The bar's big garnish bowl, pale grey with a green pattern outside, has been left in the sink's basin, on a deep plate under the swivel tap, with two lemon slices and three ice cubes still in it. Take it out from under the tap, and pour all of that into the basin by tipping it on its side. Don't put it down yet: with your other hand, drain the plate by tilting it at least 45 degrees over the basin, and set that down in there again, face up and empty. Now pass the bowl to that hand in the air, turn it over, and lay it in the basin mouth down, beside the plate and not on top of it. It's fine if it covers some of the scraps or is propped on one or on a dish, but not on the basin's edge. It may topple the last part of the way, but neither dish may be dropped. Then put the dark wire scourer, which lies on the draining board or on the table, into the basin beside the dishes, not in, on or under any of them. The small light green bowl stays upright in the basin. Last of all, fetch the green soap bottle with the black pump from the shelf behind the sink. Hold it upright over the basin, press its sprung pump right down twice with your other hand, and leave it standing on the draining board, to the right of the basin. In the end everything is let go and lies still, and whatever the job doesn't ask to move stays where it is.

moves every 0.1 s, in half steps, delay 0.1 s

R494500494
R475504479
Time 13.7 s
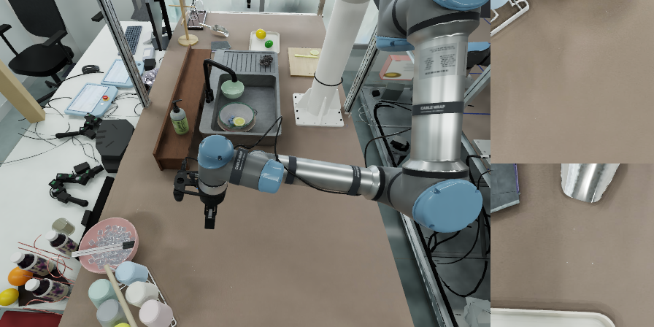C554 R511700732500600499506501600088 L472686335486599499502501600087

R445508455504498502500
R409516419504498504500
R373524379506496506500
R344534331506496508500
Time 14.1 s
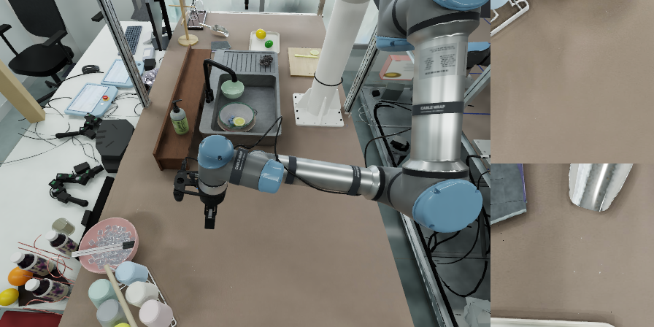C554 R503701726499600500505500600088 L472686335486599499502501600087

R323544278505496510500
R359536314502498508500
R356544270499498510500
R400534324498498508500
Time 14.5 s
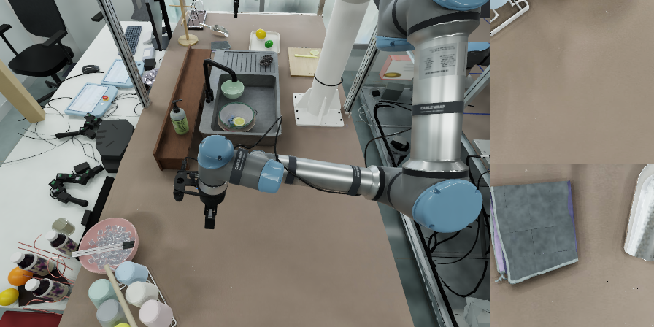C554 R484706703496600502504498600088 L472686335486599499502501600087

R392544266495498510500
R421534316496498506500
R413544245490500509500
R438534297492500506500
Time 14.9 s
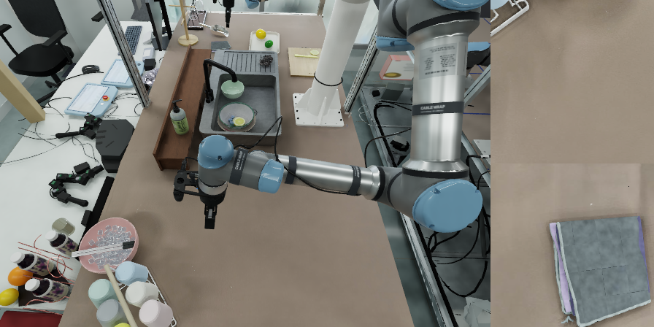C554 R472711679492600501503500600088 L472686335486599499502501600087

R436544221486500509500
R455532278488500507500
R463540202482500507500
R476530265484500505500
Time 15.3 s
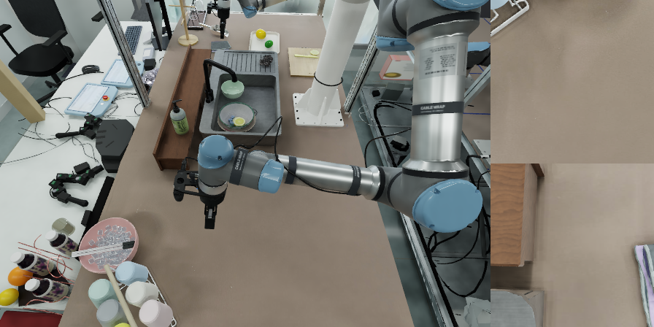C554 R466715653489599497503504600088 L472686335486599499502501600087

R492534190478502505500
R500526258482502503500
R522526186474504504500
R522518258480504501500
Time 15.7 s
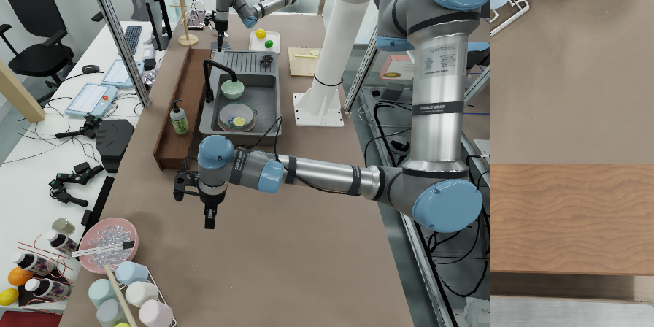C554 R464719621487599489504511599088 L472686335486599499502501600087

R548516193472506500500
R542510265478504499500
R569506209472506496500
R557502278478504497500
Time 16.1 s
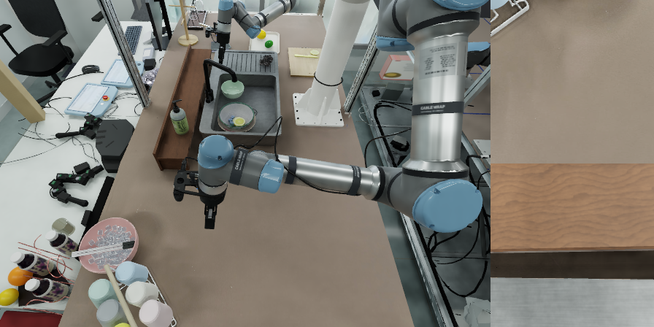C554 R468721588487597480506521598088 L472686335486599499502501600087

R583494231472506494500
R566494296478504495500
R590486262473506492500
R606478249471506490500
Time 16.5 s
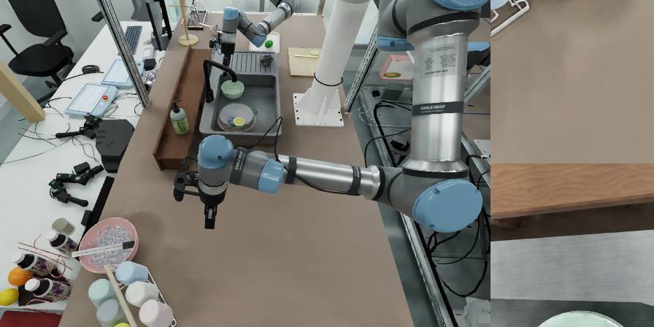C554 R477721556488594469508532594088 L472686335486599499502501600087

R588480299477506491500
R595476300475506489500
R588474327479506491500
R574478361481504491500
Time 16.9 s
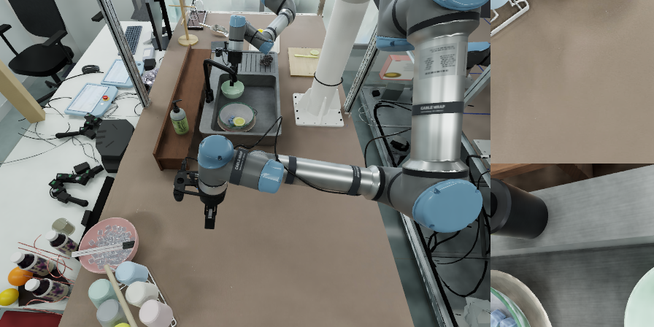C554 R488718531491591460512541590088 L472686335486599499502501600087

R552482403488504495500
R533488440492502496500
R518494467
R509496483
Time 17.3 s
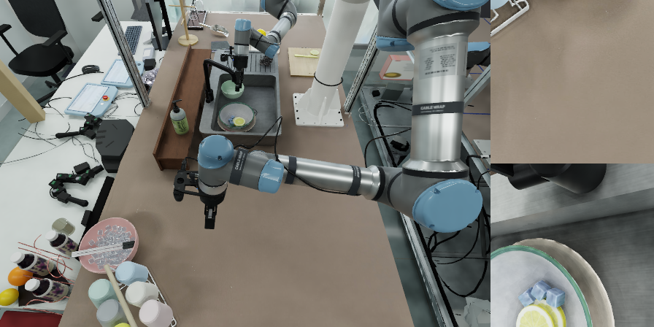C554 R494717521492589456514545588088 L472686335486599499502501600087

R505498490
R502498494
R502500496
hold
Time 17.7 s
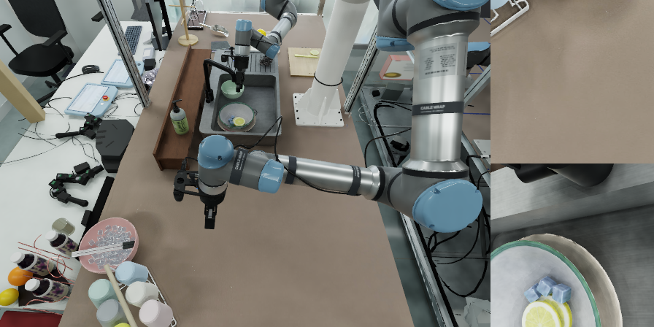C554 R495716519492589455515545588088 L472686335486599499502501600087

hold
hold
hold
R498512500500500500460
R498524496500500500460
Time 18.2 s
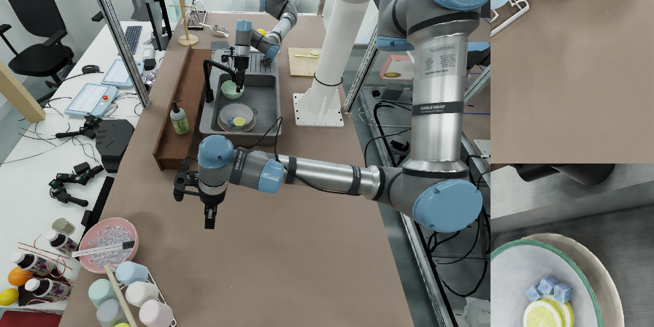C554 R495717519492589455515546588088 L472686334486599499502501600087

R498534494500500500460
R498542492
R500544492500500500460
R500546492500500500463
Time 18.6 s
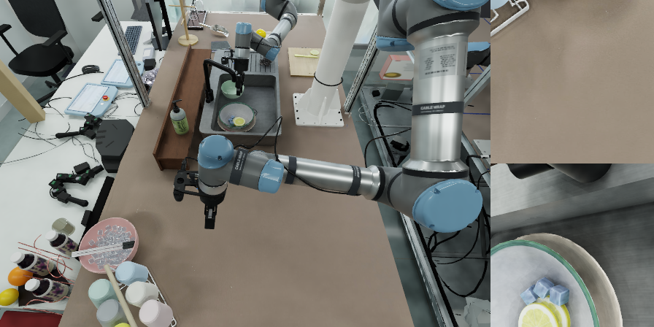C554 R494720518492589455515546588057 L472686334486599499502501600087

R500544492500500500479
R500542492500500500481
R500530494500500500484
R498528494500500500493
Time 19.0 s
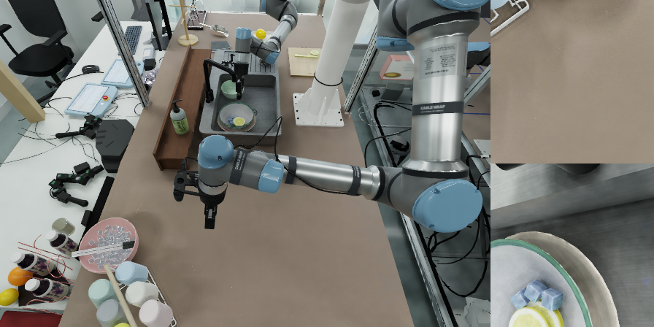C554 R494726517492589455515546588028 L472686334486599499502501600087

R498524492
R498524492
R498524492
R500524492
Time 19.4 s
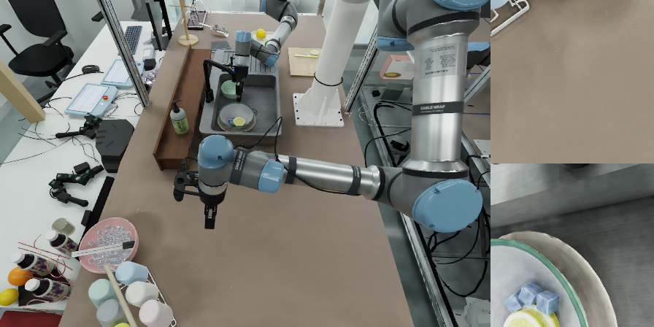C554 R494729516492589455515546588028 L472686334486599499502501600087

R500522492
R500520494
R500518494
R500516494
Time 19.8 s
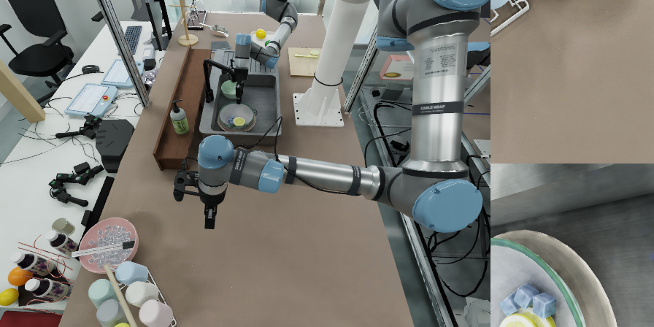C554 R494731515492589455515546588028 L472686334486599499502501600087

R500514494
R500512494
R498510494
R498510496
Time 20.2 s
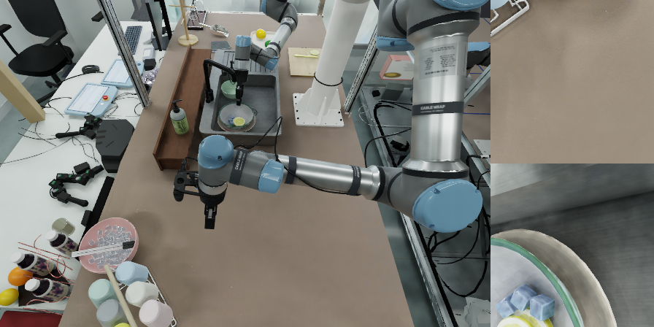C554 R494733515492589455515546588028 L472686334486599499502501600087

R498508496
R500508496
R500508496
R500508496
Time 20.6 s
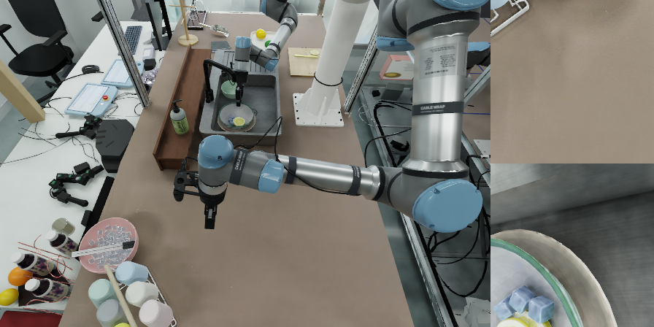C554 R494734514492589455515546588028 L472686334486599499502501600087

R500508496
R500508496
R500508496
R500506496
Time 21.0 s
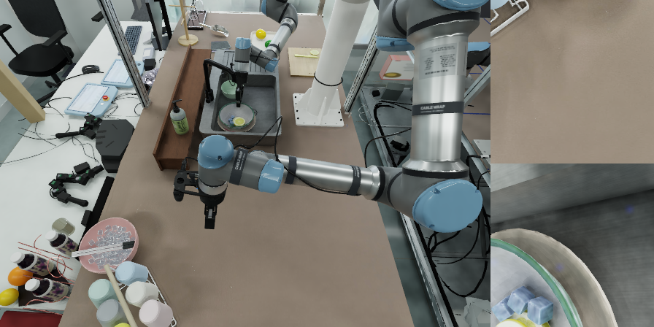C554 R494735514492589455515546588028 L472686334486599499502501600087

R500506496
R500506496
R500506498
R500504498
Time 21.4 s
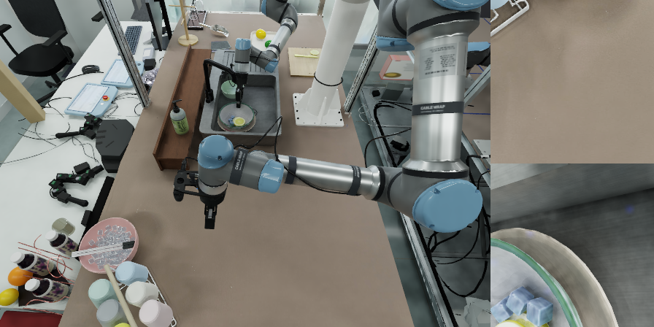C554 R494736513492589455515546588028 L472686334486599499502501600087

hold
hold
hold
hold
R500500500500500500472
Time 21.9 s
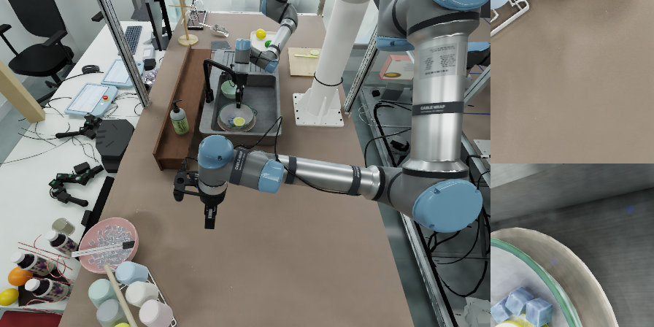C554 R494736513492589455515546588028 L472686334486599499502501600087

R500500500500500500472
R500500500500500500472
hold
R500500500500500500480
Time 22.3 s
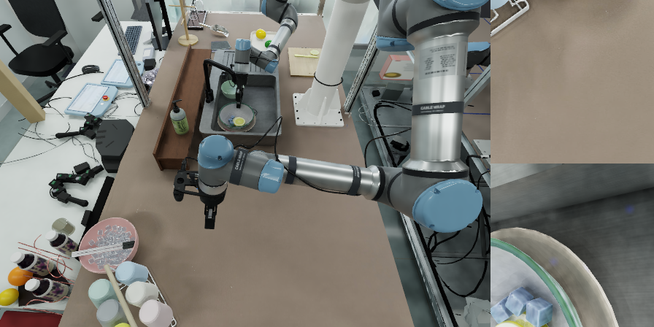C554 R494736513492589455515546588007 L472686334486599499502501600087

R498500502502500500493
R500500502500500500493
R500500502500500500493
hold
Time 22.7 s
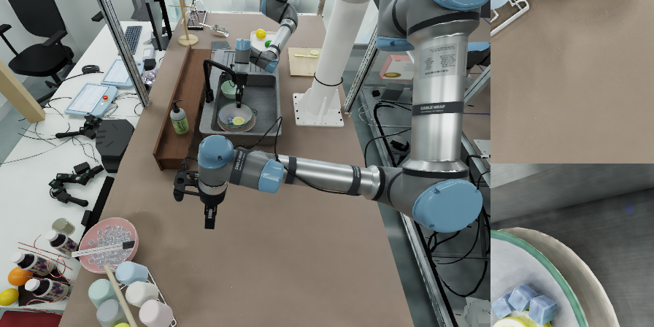C554 R494736513492589455515546588007 L472686334486599499502501600087

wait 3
R498488500
R498476500
R498464500
R498454498
R498448498
R498460498
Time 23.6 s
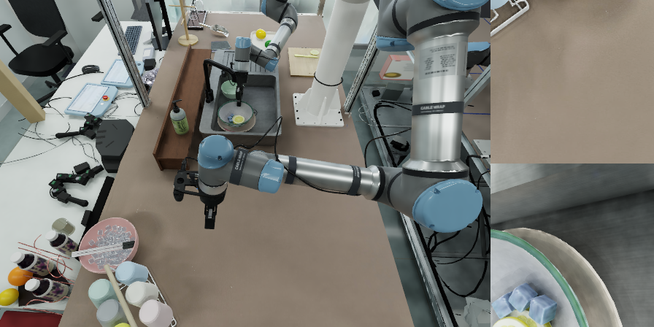C554 R494732513493589455515545588007 L472686334486599499502501600087

R498470498
R498482498
R498488498
R498492498
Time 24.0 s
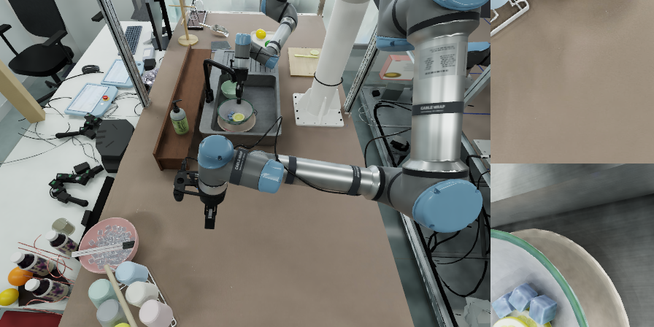C554 R494730513493589455515545588007 L472686334486599499502501600087

R498494498
R498496498
R498496498
hold
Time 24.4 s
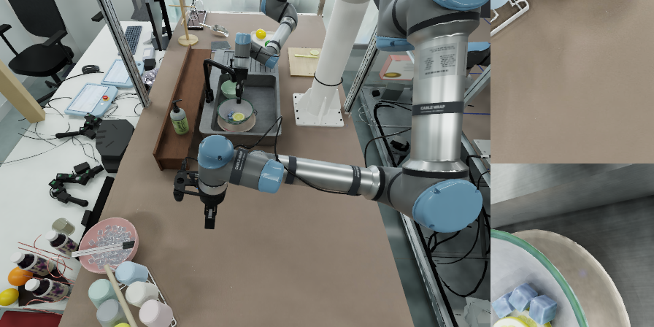C554 R494729513492589455515546588007 L472686334486599499502501600087

hold
R502488502
R504478508502498502493
R505468514
R507464520
R507462524504498504493
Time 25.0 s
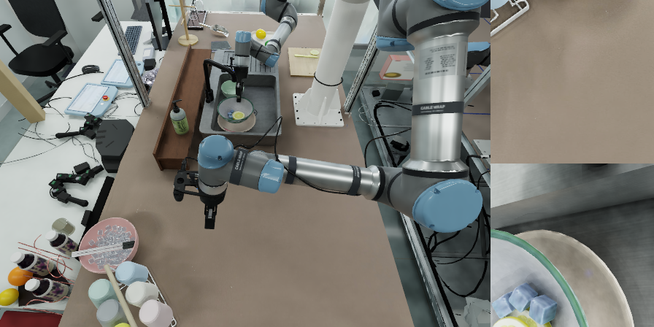C554 R494726514492589455514545588007 L472686334486599499502501600087

R507460524
R507462524502496504493
R507464524504496504493
R507466526504494506493
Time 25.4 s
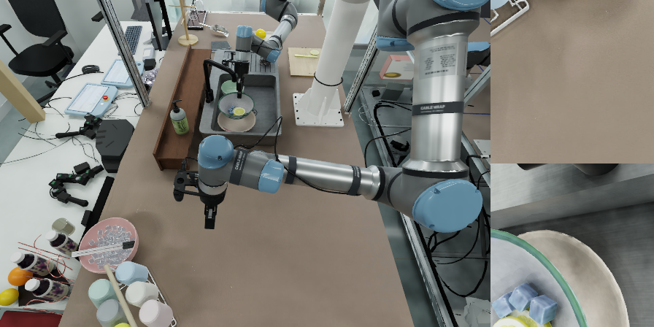C554 R495721516491589456512545589007 L472686334486599499502501600087

R508472530506492508493
R508476534507492512493
R506480538509490514493
R506486542511488515493
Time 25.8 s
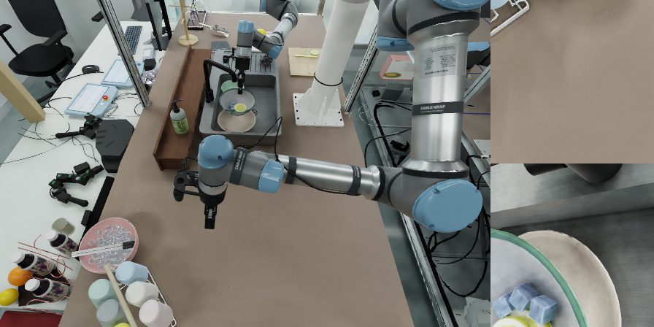C554 R496717520489590458508543590007 L472686334486599499502501600087

R509492544513484519493
R511498545515482521493
R511500547515482523493
R511502549515480525493
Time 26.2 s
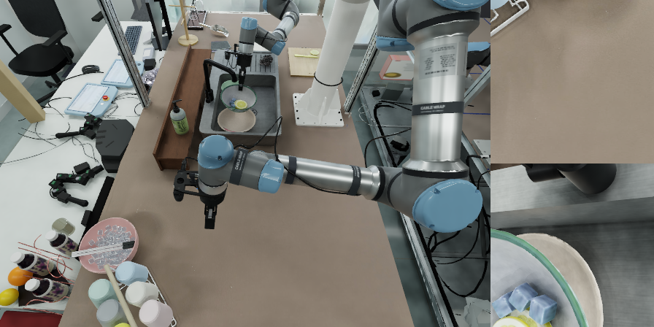C554 R496715525485591462498538592007 L472686334486599499502501600087

R509502550517480525493
R509504552517480525493
R509504552518478527493
R509502552520476527493
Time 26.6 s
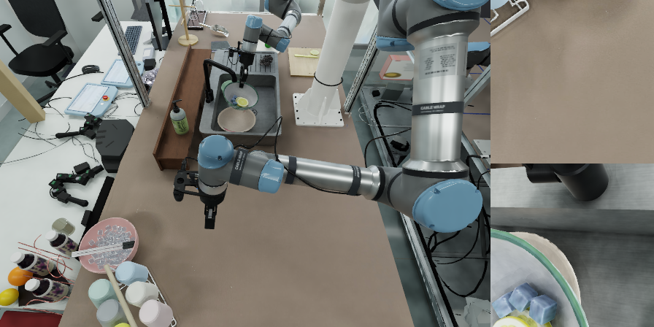C554 R497715531478592467487531594007 L472686334486599499502501600087

R511500549520474531493
R511498549522472533493
R511496549524470537493
R511494549526468539493
